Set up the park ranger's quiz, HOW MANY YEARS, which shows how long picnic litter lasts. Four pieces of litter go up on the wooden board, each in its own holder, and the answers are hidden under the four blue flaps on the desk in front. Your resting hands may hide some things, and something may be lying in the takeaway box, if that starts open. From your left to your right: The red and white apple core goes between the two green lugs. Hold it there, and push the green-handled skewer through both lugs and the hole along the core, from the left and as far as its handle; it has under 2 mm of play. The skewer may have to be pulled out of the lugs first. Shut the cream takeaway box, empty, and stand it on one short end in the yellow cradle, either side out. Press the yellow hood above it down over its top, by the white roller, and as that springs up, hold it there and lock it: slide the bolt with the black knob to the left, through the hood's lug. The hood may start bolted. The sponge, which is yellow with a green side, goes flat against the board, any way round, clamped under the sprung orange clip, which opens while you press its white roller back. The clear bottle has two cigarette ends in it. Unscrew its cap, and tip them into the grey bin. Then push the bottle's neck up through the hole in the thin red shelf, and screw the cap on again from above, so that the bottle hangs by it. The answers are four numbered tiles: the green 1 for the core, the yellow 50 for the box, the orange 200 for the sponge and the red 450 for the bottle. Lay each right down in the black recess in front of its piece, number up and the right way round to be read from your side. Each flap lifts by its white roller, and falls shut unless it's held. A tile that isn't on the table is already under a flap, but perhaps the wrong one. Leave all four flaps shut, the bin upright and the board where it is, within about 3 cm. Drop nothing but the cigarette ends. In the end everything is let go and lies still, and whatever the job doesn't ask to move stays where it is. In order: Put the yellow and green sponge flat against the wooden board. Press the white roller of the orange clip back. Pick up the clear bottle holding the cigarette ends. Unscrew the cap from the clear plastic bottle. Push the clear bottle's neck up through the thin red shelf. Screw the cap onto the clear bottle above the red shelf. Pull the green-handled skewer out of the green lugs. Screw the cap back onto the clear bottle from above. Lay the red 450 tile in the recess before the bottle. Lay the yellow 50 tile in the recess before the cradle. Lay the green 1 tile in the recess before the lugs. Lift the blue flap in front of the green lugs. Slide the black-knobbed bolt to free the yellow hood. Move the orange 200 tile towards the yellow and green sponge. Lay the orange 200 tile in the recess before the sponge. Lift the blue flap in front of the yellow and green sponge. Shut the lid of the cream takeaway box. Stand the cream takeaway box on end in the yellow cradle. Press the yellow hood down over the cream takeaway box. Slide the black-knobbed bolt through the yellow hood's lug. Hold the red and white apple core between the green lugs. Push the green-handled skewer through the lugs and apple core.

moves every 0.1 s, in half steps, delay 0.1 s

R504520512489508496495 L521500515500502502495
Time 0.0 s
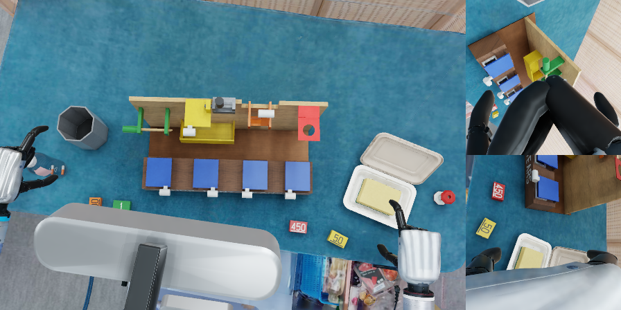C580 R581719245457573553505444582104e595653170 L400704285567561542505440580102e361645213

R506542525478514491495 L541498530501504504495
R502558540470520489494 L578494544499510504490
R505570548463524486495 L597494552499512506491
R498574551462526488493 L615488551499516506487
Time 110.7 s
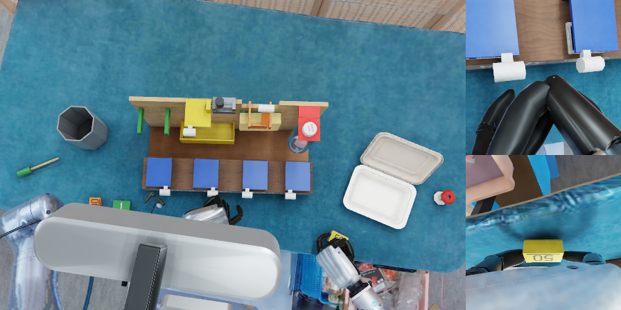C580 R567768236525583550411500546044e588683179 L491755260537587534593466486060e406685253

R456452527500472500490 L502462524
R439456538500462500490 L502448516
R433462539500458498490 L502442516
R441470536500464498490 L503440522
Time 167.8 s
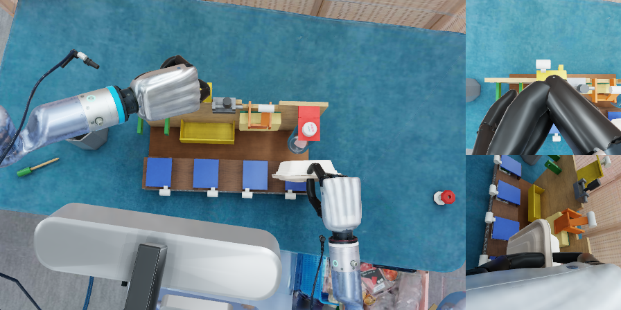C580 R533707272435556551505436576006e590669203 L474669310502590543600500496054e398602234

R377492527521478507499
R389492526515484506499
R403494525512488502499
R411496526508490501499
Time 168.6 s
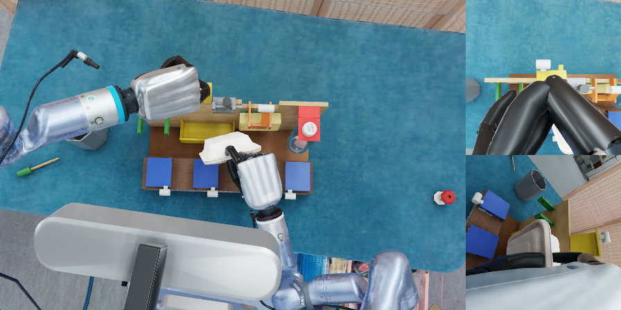C580 R492705283424547546492424564006e569689219 L474669310502590543600500496054e398602234

R428502542507516493499
R448500545501526496499
R470498551497534494499
R482498543495530497499e418512521
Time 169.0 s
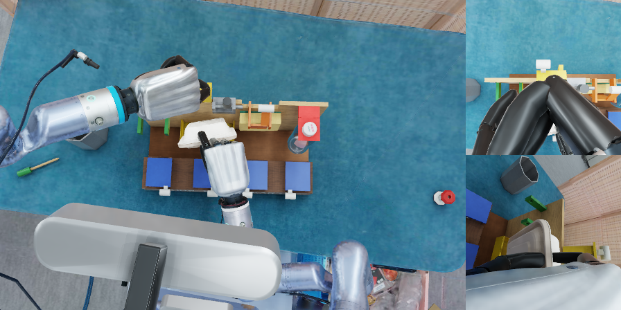C580 R480706291435550557496422563006e553697223 L474669310502590543600500496054e398602234

R487498530496522499499e433496525
R495498517500512498499
R499498506
hold
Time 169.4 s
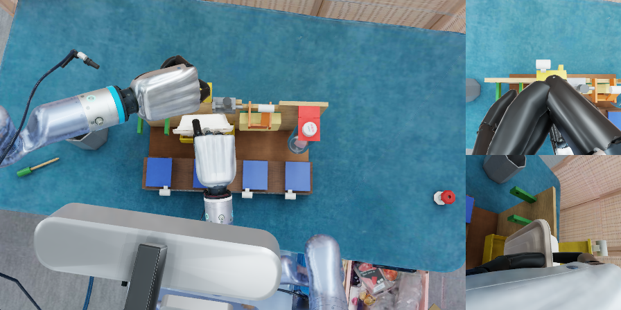C580 R477706296443552564502423564006e541698226 L474669310502590543600500496054e398602234

hold
hold
R497512496495504505499
R494522491489508508499
R495530497489506506499
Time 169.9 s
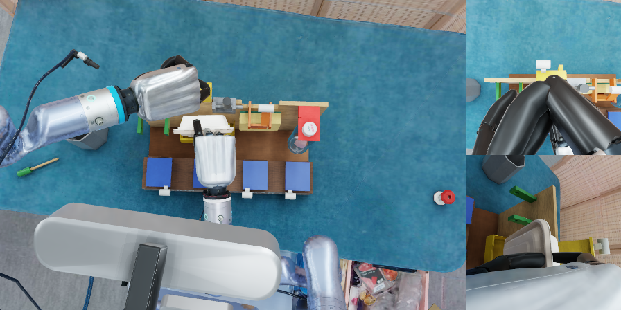C580 R477707296444552564505425566006e540699226 L474669310502590543600500496054e398602234

R499530506494502501499
R502532514494500499499
R501530518492500499499
R501526520490500500499e493478521
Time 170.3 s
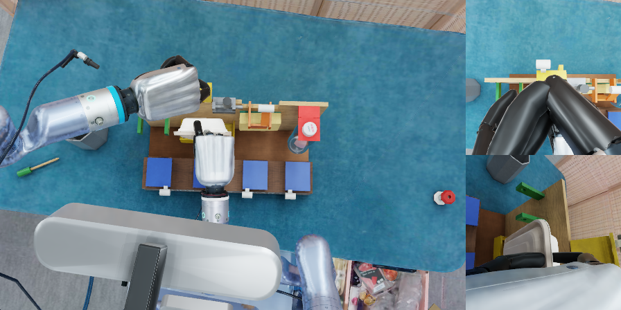C580 R477713297444555562508429570006e537698227 L474669310502590543600500496054e398602234

R501520522490500500499e492472530
R501512522491500497499
R501510520492500499499
R502504514
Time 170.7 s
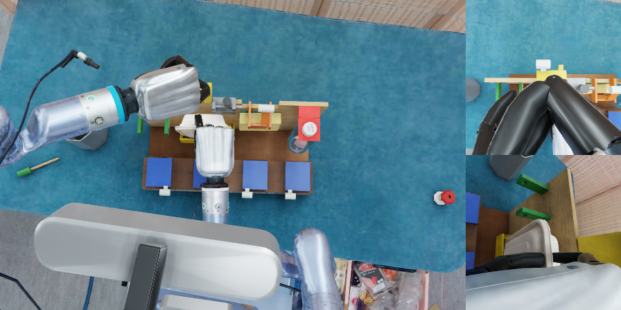C580 R477717301444559557508435575006e536694230 L474669310502590543600500496054e398602234

R502500512496500499499e495476521
R502500514494500499499e494470525
R500496512
R500500514496500501499
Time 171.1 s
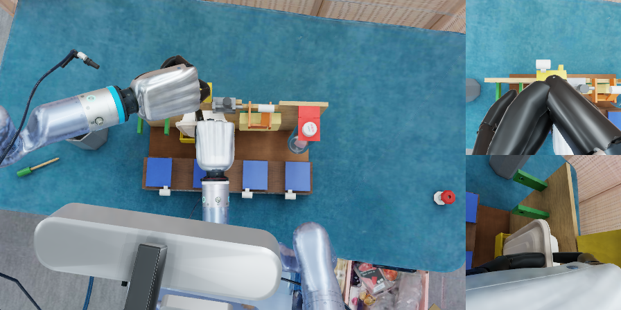C580 R477718303444562555508438578006e536691233 L474669310502590543600500496054e398602234

R501500516494500501499
R502498514e497474519
R501498508e494478515
R503498504
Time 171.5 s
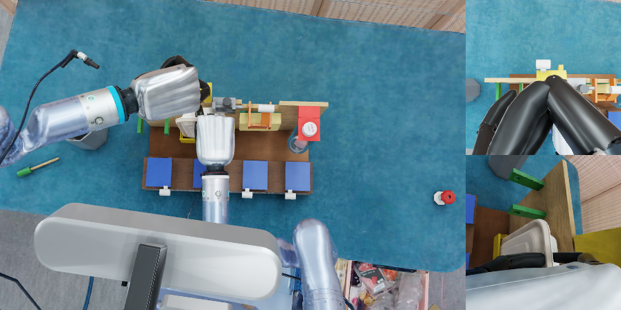C580 R477718306443563553508440580005e535688235 L474669310502590543600500496054e398602234

R504500501
hold
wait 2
R502502502 L500524512
R501504504 L499548522
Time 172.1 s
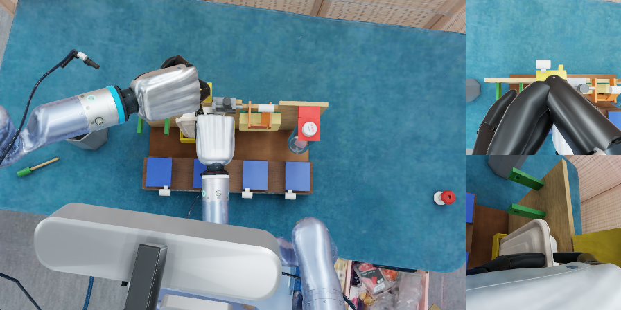C580 R477718306444563553508440579005e535687236 L474669310502590543600500496054e398603235

R500504502498500498515 L499574533
R502502500498500498515e493486509 L500586538
R500500500500500500522e492482511 L499580535
R497510496498498498517 L498566529
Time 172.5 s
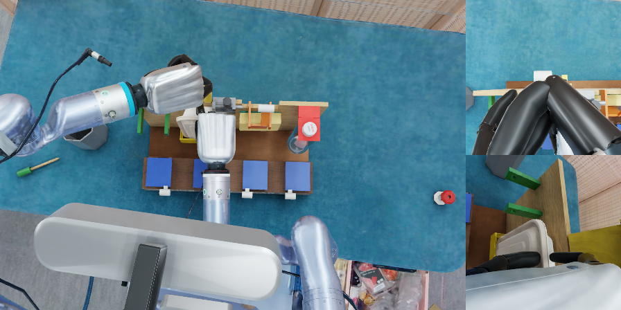C580 R477717307444562554509439579014e535686237 L474683317501590543600501495054e398611245

R497496494502490498510 L500552524498500498494
R496482490508480497500 L501550520498500498494
R508464489510478496500 L500534514500500500483
R522456486510482496500 L499522508498498500485
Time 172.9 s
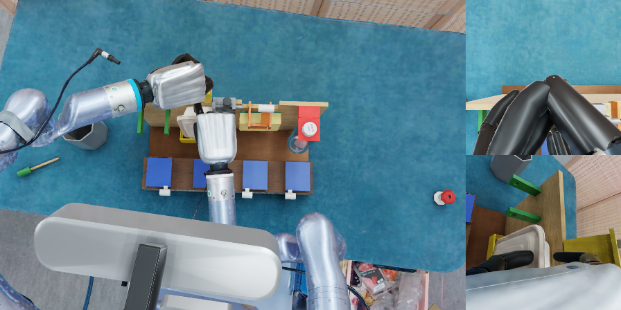C580 R477713306439560552501435576024e540681239 L475694322502591542600500495042e399619251

R555448479499484496496 L499508504500498500482
R582442471491486493500 L498504502500500500488
R595454489474498490493e600378492 L499498492500500500495
R590474508458504488494 L498496484500500500495
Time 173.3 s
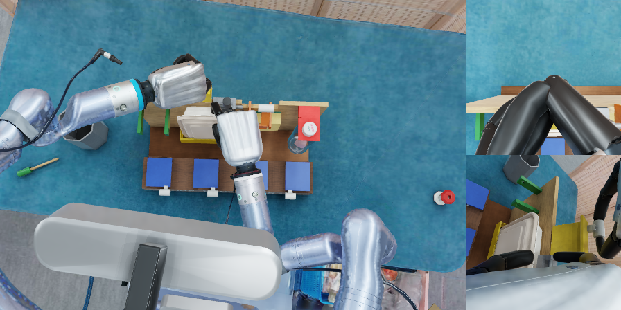C580 R490703302437564544491438578023e556666239 L475696323501591543600500496026e399621252

R553484530453504487491 L498494462500500498495
R519494546455500485493 L497494444498500498505
R493498535460496490500 L496504436
R492498526465496493500 L498514436
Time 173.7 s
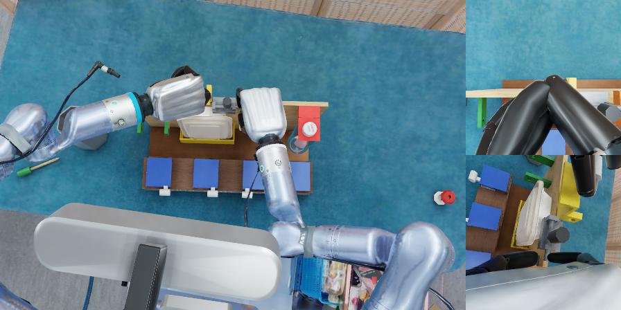C580 R501703308446582520489470595011e564641237 L474695315501590544600501495026e396619249

R488500514473494496492 L498526438
R485494510482494499492 L499536439
R492498503490498500500 L499548443494498499500
R494496503 L500558447492498499500
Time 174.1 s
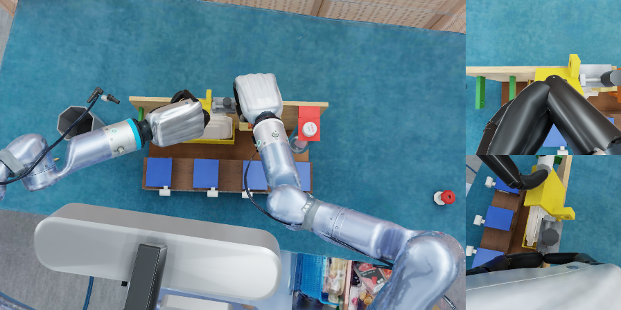C580 R500703310449586503485488598000e561630235 L473698305502589546600501495027e390620246

L501564455490498500500
L501562465490500500500
L499548478492498499490
L500538486e489536508
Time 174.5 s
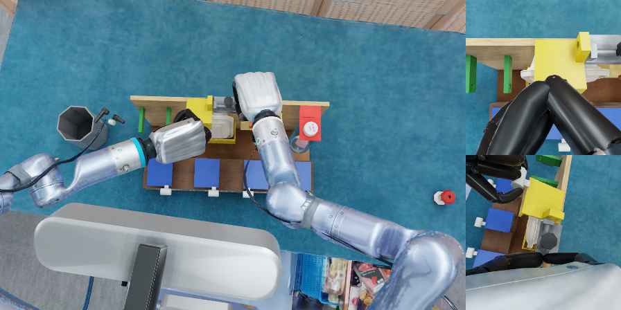C580 R499703311449586503486488598000e560629235 L474708299502590544600500496027e387628248

L500524490
L501514492
L501506492498502500504
L501506492
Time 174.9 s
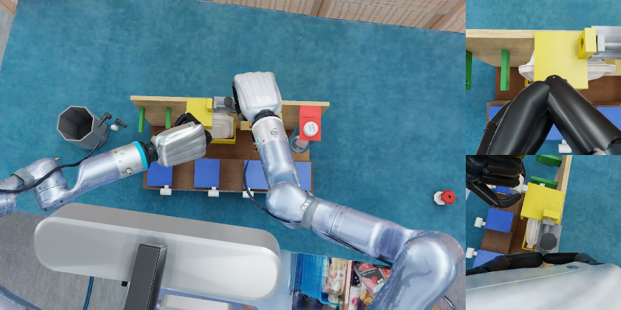C580 R499703311449586503485488598000e560629235 L473711298502590543600500496027e386631249

L501506494
L501504494
L501504492
L501504492
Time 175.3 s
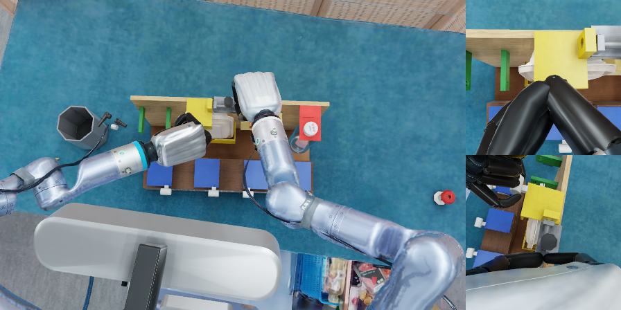C580 R499703311449586503485488598000e560629235 L473711298502590543600500496027e386631249

R494500501 L501504494
R490500500 L501504494
R492500501 L501504492
R490500502 L501504492
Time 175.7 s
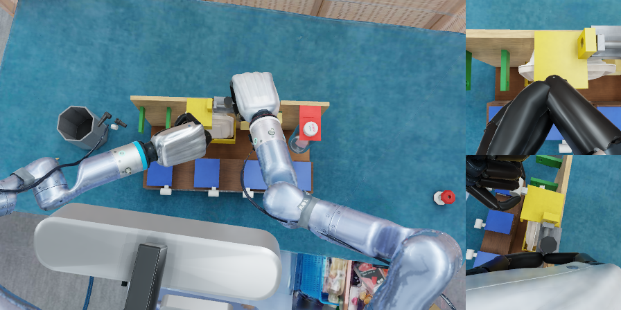C580 R498703311449586503485488598000e559629236 L473711298502590543600500496027e386631249

R488500500 L501504494
R490500500 L501504494
R486500500 L501504492
R482500499 L501504492
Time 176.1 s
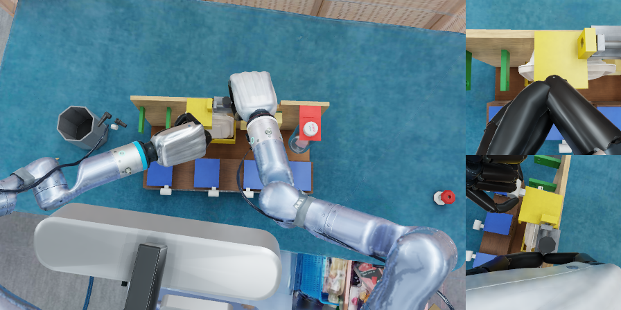C580 R497703311449586503486488598000e558629237 L473711298502590543600500496027e386631249

R481498497 L501504494
R500500500500500500500 L501504494
L501504494
L501504494
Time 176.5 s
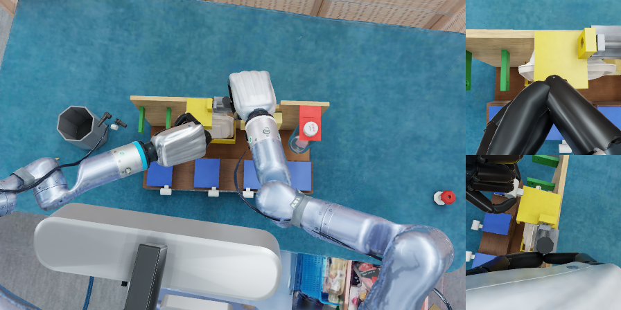C580 R497704312450586504487488598000e557629237 L473711298502590543600500496027e386632249

L501504494
R503498495 L503506495
R507496493501496504500 L505510495
R508498497 L505508495
R506500499 L505504495
L505502495
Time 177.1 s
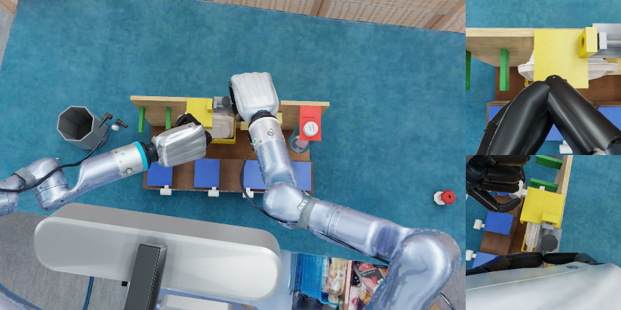C580 R498704311448585503485488598000e559629236 L473712298501590543600500496027e386632249

R502498502 L505502495
R505498503 L505502495
R505498503 L505502495
R504498501 L505502495
L505502495
L505500495
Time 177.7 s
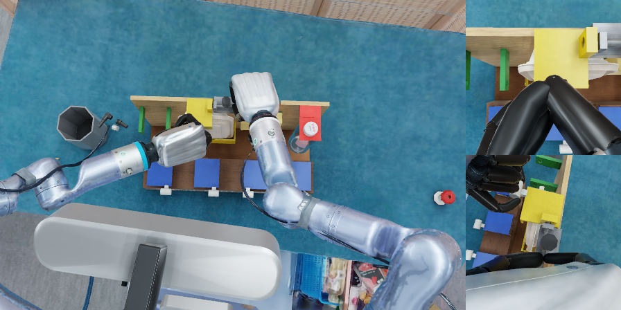C580 R498703311448585503485488598000e559629236 L473713298501590543600500496027e386632249

L505500495
L505500495
R494500501 L505500495
R488500502 L505500495
R486500500 L505500495
R486500498 L505500495
R484500499 L505500495
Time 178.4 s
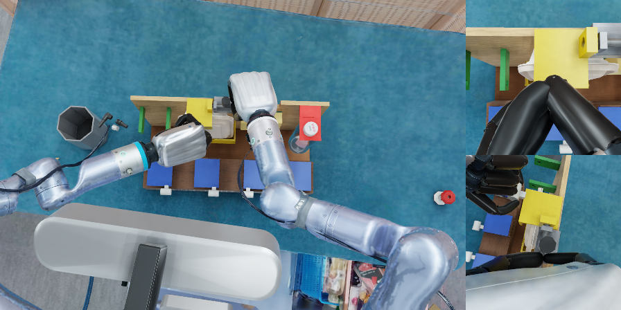C580 R497703311448585503486487598000e558629237 L473713298501590543600500496027e386632249

R486500498 L505500495
R484500499 L505500495
R482500499 L505500495
R484500499 L505500495
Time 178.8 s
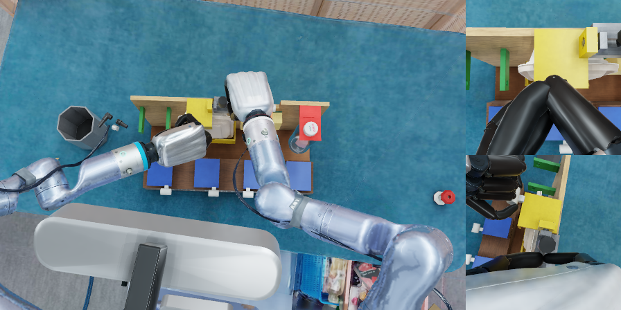C580 R495703311448585504486487598000e557630237 L473713298501590543600500496027e386632249

R490500500 L505500495
R492500499 L505500495
R491500497 L505500495
R493502497 L505500495
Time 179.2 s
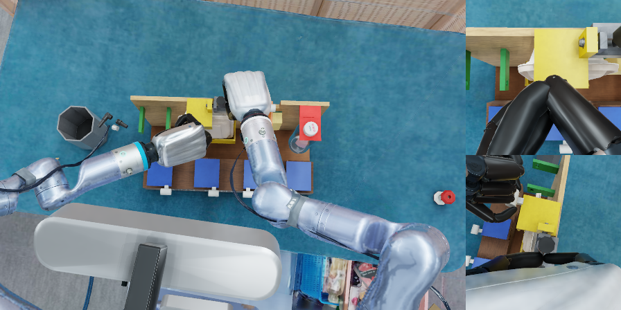C580 R494703311448586504486487598000e556629237 L473713298501590543600500496027e386632249

R493502497 L505500495
R493500497 L505500495
R493500497 L505500495
R493500497 L505500495
R517494495 L506498497498500500514
R541486493498500500500 L506494497498500500510
R577490486496518501514 L506492497500502498517
R600496478496534503507 L500490502500500500515
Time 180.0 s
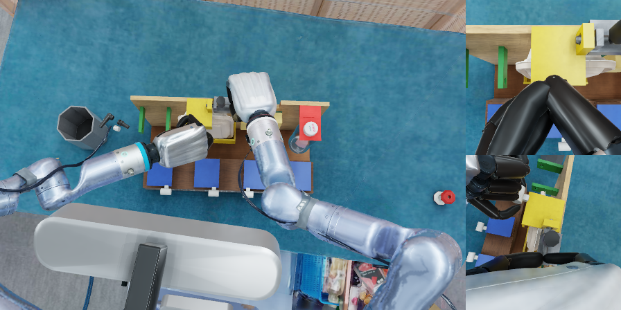C580 R498702310448585503487489598001e559627235 L474712297502591542600500496032e386631249

R618504465494544503500 L497472494502500500510
R629504457494550501500 L498454484502500500505
R635510457494554501508 L480454499496488488500
R633514457496554503508 L458460517490474477500
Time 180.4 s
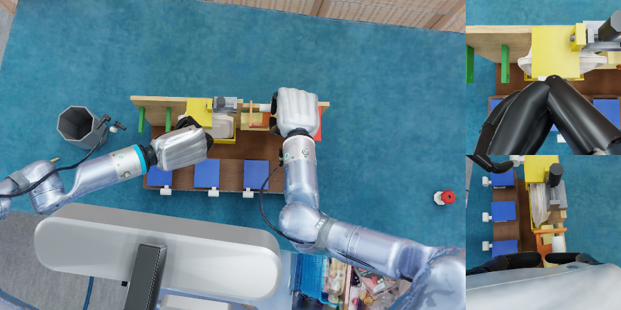C580 R521702302448584516518493598004e565624230 L474706295503591541600498496041e385628246

R633522457501552504508 L430482533485464472500
R633528457503550504507 L415498540483458470500
R635534455503550504509 L395528541478456477500
R630536453505548503508 L388550536473456480500
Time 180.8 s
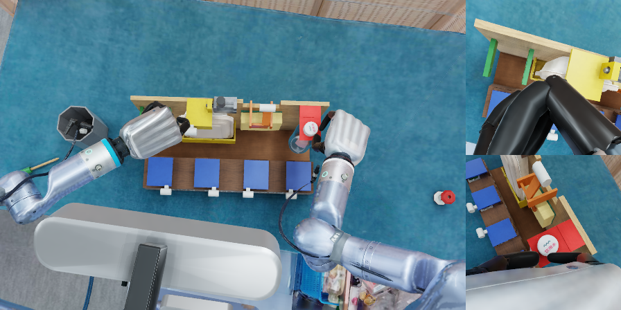C580 R543706295452581532549494587010e570625227 L463703300511593534597482519041e379628241

R628544452507546503509 L385564526475458484500
R625548448509544503507 L387568518477458483500
R625554446509542503509 L384568508477456483500
R623556444509542503507 L379562501479454481500
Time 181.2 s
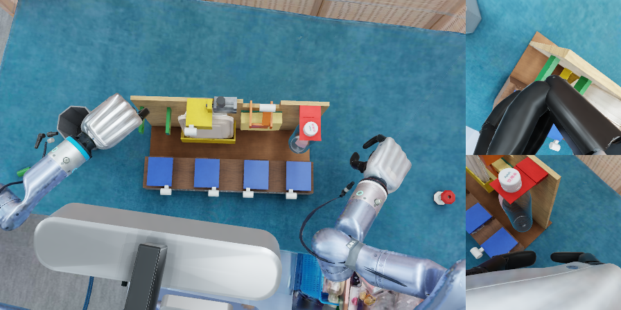C580 R567714286461576552575493566018e577633224 L440715306516597520583476550041e373634236

R623558444510540502509 L375554491483452480500
R621558447512538500507 L372548486485452480500
R623556442512538500508 L373546479483452480496
R621554443514536500507 L372548473483454482500
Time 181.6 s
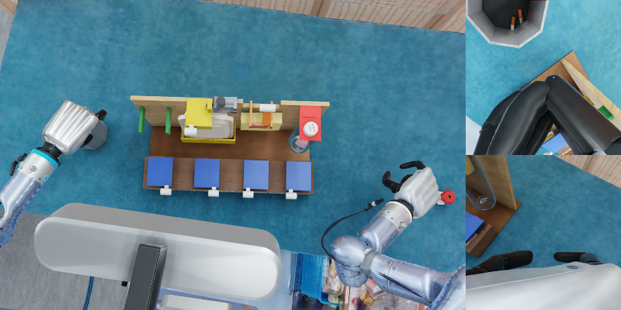C580 R593726276477568569591491539026e585646217 L413728304526596512554475580041e366641228

R618556441514534500508 L378552469483454480500
R618560441514534500507 L377556467481454481500
R613568444514530502508 L383560466483454482500
R607578447515528506507 L385566465485454484500
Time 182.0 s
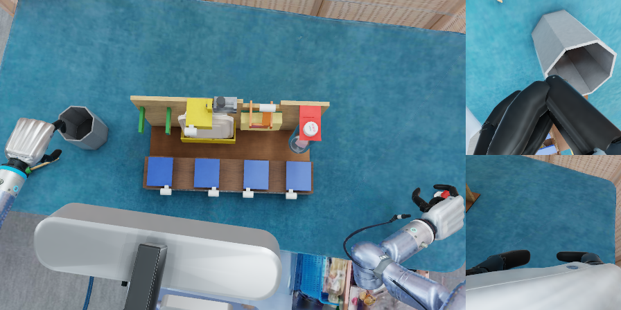C580 R616738266493558581598489516033e590658209 L388738298537592510521481596041e363645221

R592584453513522508508 L391572462487454482500
R579584461511518508506 L391574462488454486500
R561574466507512509506 L401572465488458486500e499544492
R550562468505510507505 L412568467490460485500
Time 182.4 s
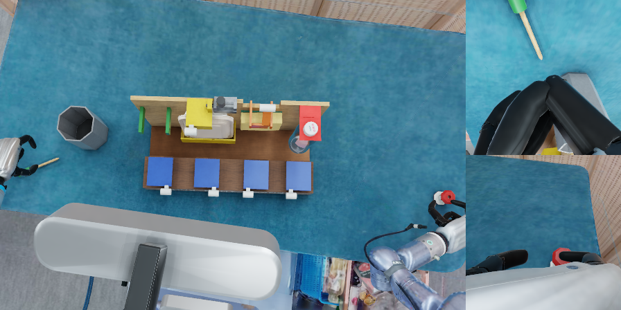C580 R632755259501549587600496501038e590670201 L367753291545588515487490599041e362653216

R537544476503508506505 L427558473491468491500
R527534480503506504505 L441550475493472491500
R518516487 L454534481495480493500
R510506488 L465526485495484495500
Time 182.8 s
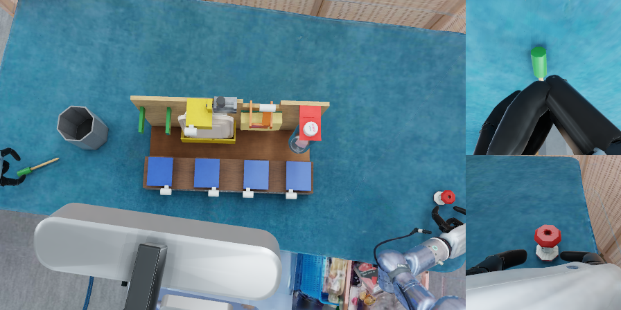C580 R638764255503546589600501497041e589676199 L353764285548585520465498594041e362661216

R507498493 L481512493498492498500
R507498493 L493504497
R507498493 L496498501
R505498493 L496498501
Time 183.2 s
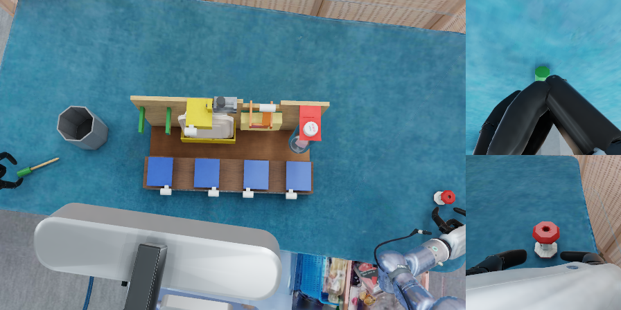C580 R638764255503546588600501496041e589677199 L350766284549585521460500592041e362662215

R505498495 L496498501
L496498501
L496498501
hold
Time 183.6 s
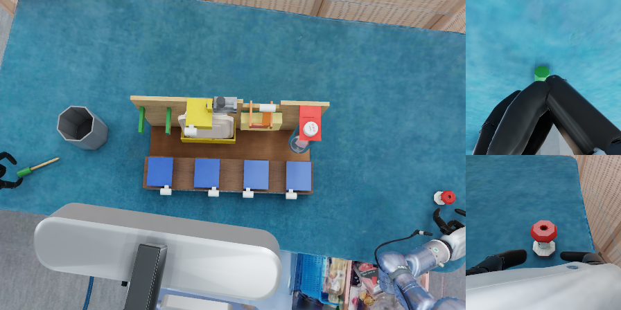C580 R639764254504547588600500496041e589677198 L350766284549585521460500592041e362663215

hold
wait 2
R500508514500502500500 L506516499
R500512526500504500500 L510530500500504500500
R493514533 L518532499
